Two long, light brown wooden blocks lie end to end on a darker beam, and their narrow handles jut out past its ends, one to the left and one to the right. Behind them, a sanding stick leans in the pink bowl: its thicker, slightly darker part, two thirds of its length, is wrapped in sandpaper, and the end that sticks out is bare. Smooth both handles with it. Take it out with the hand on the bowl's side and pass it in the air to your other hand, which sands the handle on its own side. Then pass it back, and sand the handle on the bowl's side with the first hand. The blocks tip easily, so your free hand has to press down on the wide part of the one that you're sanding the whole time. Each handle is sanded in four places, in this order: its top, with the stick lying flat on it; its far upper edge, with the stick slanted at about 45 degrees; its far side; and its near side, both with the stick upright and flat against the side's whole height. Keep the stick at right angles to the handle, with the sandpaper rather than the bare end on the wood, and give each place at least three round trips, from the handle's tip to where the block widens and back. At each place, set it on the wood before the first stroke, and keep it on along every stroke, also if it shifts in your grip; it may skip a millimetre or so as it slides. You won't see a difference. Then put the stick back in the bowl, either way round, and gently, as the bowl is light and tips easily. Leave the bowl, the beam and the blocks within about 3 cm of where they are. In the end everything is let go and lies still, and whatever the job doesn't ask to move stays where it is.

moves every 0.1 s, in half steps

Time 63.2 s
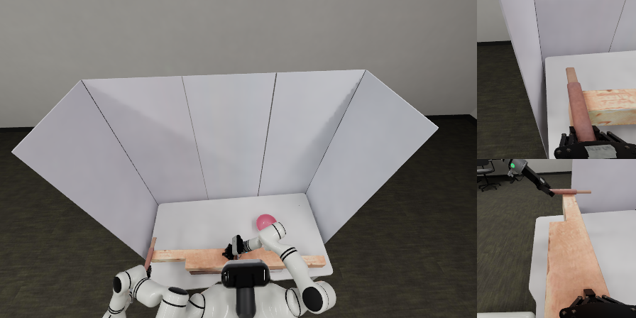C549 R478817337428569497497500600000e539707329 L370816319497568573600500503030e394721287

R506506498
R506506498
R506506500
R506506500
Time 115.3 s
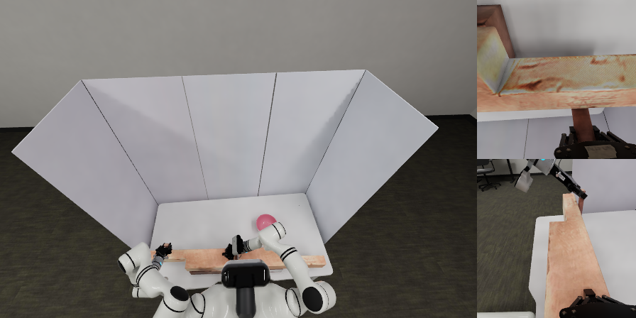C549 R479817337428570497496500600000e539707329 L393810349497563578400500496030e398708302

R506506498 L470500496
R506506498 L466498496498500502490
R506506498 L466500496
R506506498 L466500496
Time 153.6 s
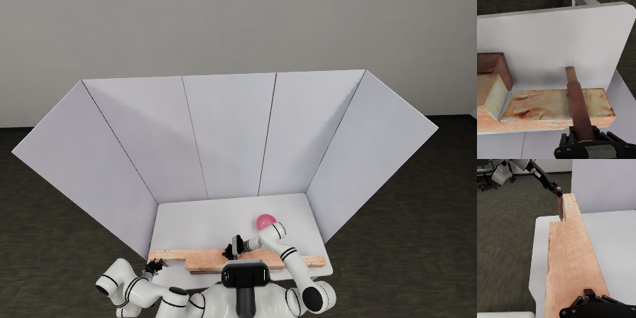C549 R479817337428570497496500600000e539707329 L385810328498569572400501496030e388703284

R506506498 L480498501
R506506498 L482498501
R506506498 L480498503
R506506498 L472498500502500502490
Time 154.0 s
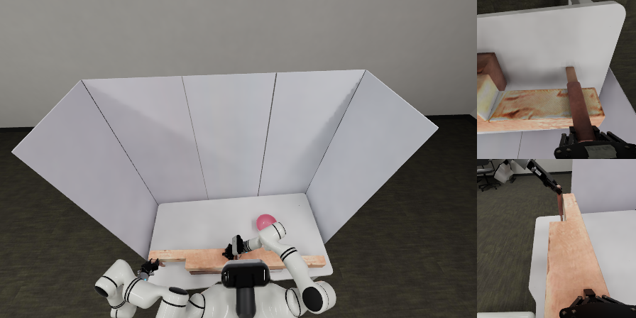C549 R479817337428570497496500600000e539707329 L380810327497569573400500497030e388703283

R506506498 L472500500
R506506498 L476500501
R506506498 L476500501
R506506498 L474500501502500500490
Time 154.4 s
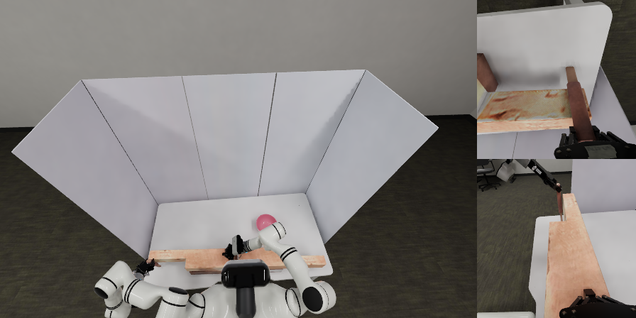C549 R479817337428570497496500600000e539707329 L374810327497568573400499496030e388704282

R506506498 L474498501
R506506498 L486500501
R506506498 L510500509504502500490
R506506498 L527498514
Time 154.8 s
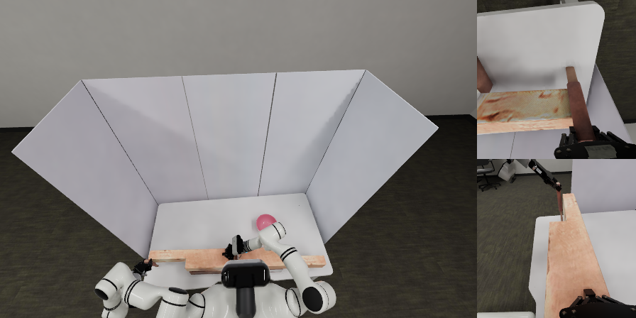C549 R479817337428570497496500600000e539707329 L372810327497568573400499497030e388705281

R506506498 L523498513
R506506498 L521496511
R506506498 L526496509504500498490
R506506498 L530494510
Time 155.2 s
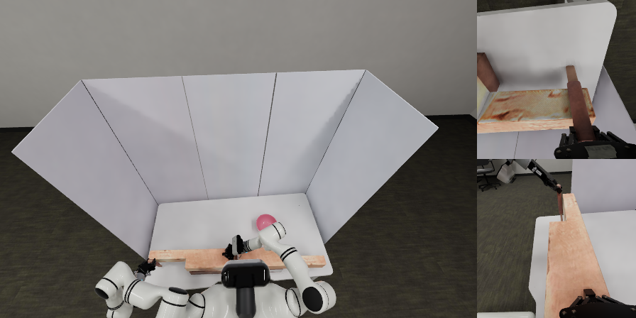C549 R479817337428570497496500600000e539707329 L377811327497567574400500497030e388705282

R506506498 L532494510
R506506498 L532496510
R506506498 L528494508504500500490
R506506498 L530494508
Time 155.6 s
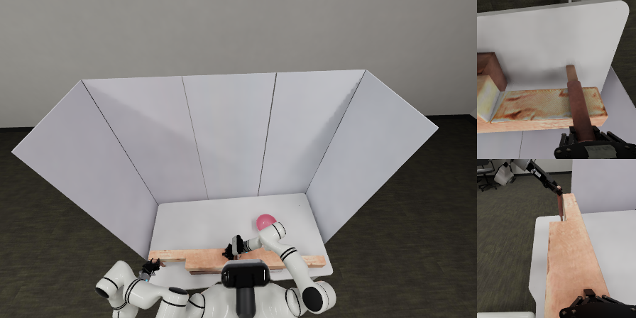C549 R479817337428570497496500600000e539707329 L383810328497567574400499497030e388705282

R506506498 L526496507
R506506498 L528498508
R506506498 L530496508504500500490
R506506498 L534496508
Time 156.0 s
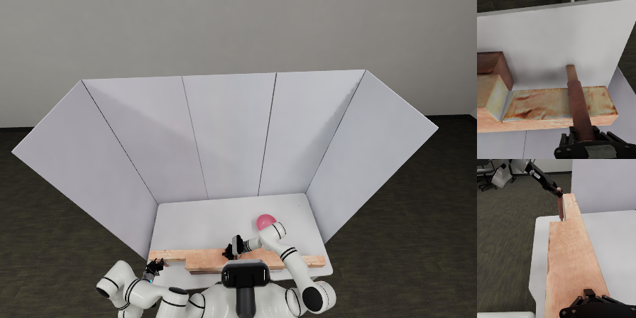C549 R479817337428570497496500600000e539707329 L387810328497566575400499497030e388705283

R506506498 L532498508
R506506498 L532498508
R506506498 L534498508
R506506498 L534496508504500498490
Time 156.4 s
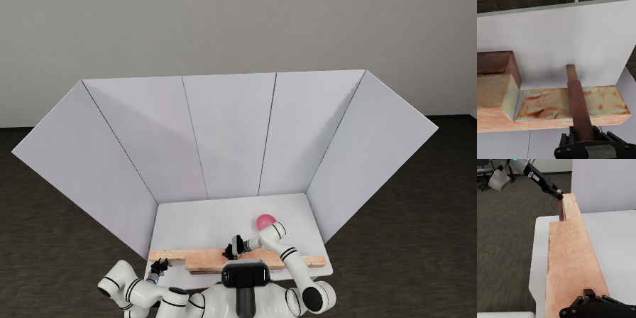C549 R479817337428570497496500600000e539707329 L394810328497566575400499497030e389706283

R506506498 L528496508
R506506498 L526498505
R506506498 L530498506
R506506498 L534498506
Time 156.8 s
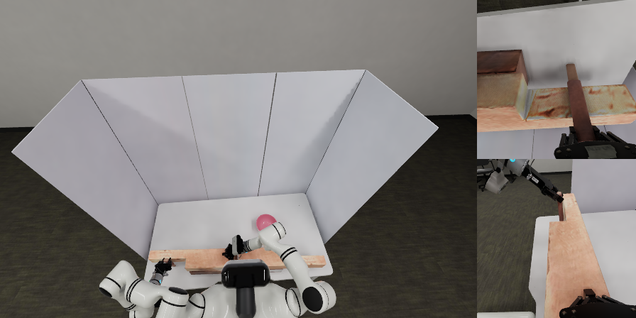C549 R479817337428570497496500600000e539707329 L398810328497565576400499497030e389708283

R506506498 L532498506
R506506498 L532496508
R506506498 L532496508
R506506498 L532498506
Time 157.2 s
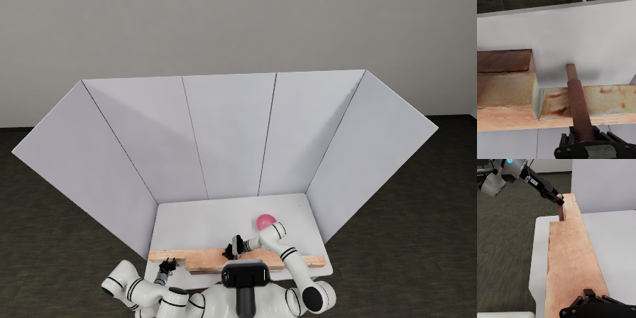C549 R479817337428570497496500600000e539707329 L404810328497565576400499497030e389710284

R506506498 L528498506504498498490
R506506498 L524498505
R506506498 L524498505
R506506498 L522498505
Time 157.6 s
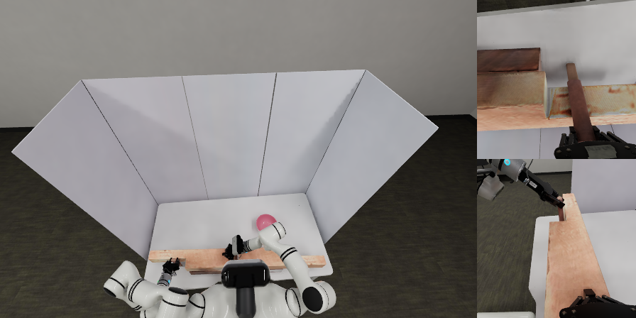C549 R479817337428570497496500600000e539707329 L410810329497564576400500496030e390713284

R506506498 L520498505
R506506498 L518496505
R506506498 L518496505
R506506498 L516498505
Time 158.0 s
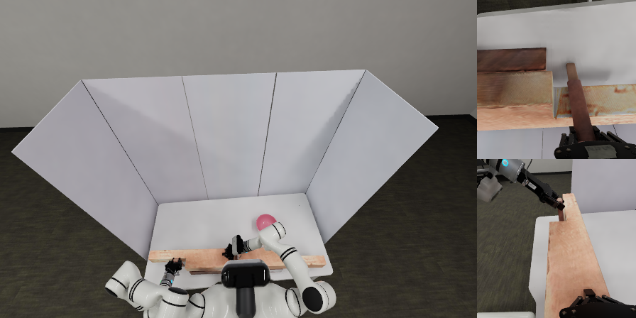C549 R479817337428570497496500600000e539707329 L413810329497564576400500496030e391714284

R506506498 L514498505
R506506498 L512498505
R506506498 L512498505
R506506498 L512496505
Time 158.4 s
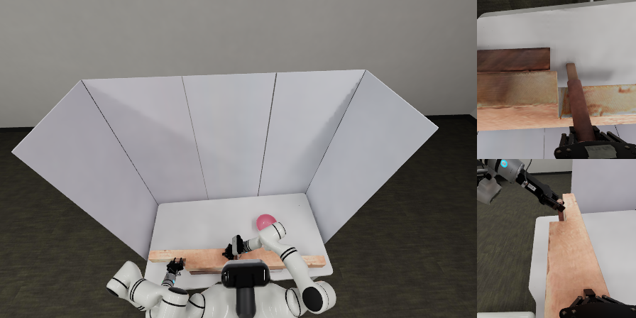C549 R479817337428570497496500600000e539707329 L415810329497564576400500496030e391716285

R506506498 L510496505
R506506498 L508498504
R506506498 L508498504
R506506498 L508498504
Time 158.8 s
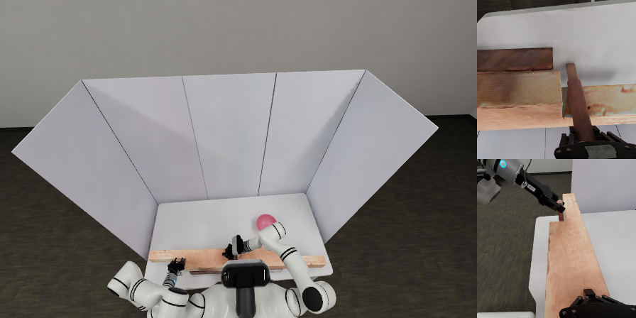C549 R479817337428570497496500600000e539707329 L416810329497564576400500496030e391716285

R506506498 L508498504
R506506498 L508496504
R506506498 L508496504
R506506498 L506498504
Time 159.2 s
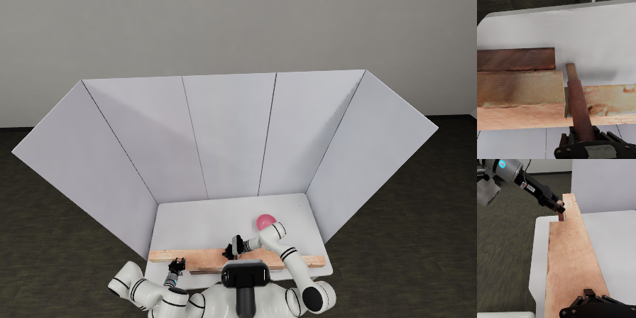C549 R479817337428570497496500600000e539707329 L417810329497564576400500496030e392717285

R506506498 L506498504
R506506498 L506498504
R506506498 L508496504
R506506498 L508496504
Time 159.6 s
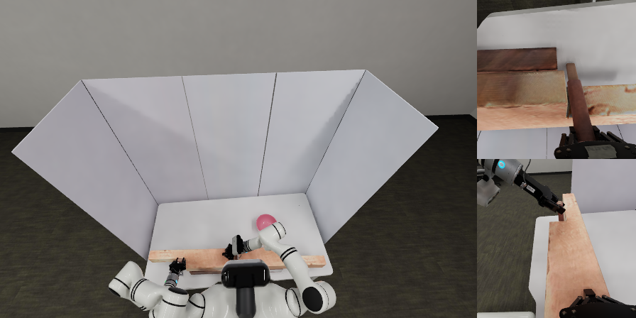C549 R479817337428570497496500600000e539707329 L418810329497564576400500496030e392717285

R506506498 L508498504
R506506498 L504498504
R506506498 L504498504
R506506498 L502498504
R506506498 L502496504
R506506498 L502496504
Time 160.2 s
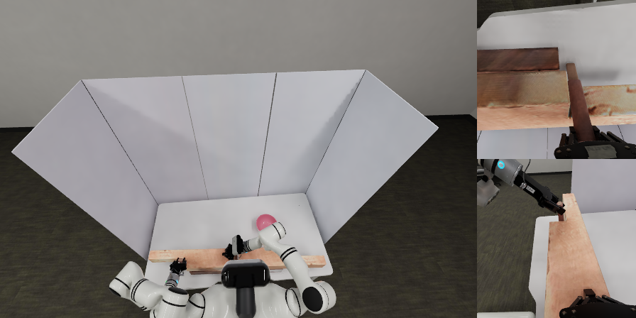C549 R479817337428570497496500600000e539707329 L419810329497564576400500496030e392718285

R506506498 L500496504
R506506498 L500498504
R506506498
R506506498
R506506498
R506506498
R506506498
R506506498
R506506498
R506506498 L488500501
R506506498 L476500501
R506506498 L468500498
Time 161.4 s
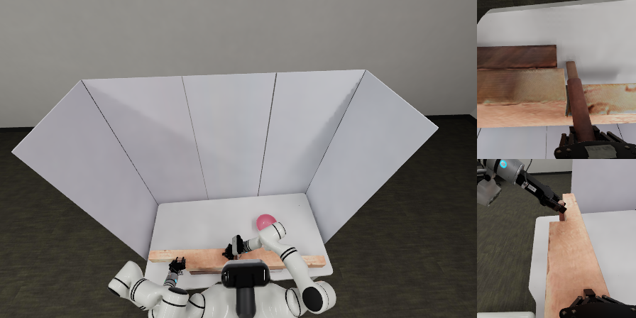C549 R479817337428570497496500600000e539707329 L417810330498564577400501496030e392716285

R506506498 L464500496
R506506498 L466500494
R506506498 L466502494
R506506498 L466502494
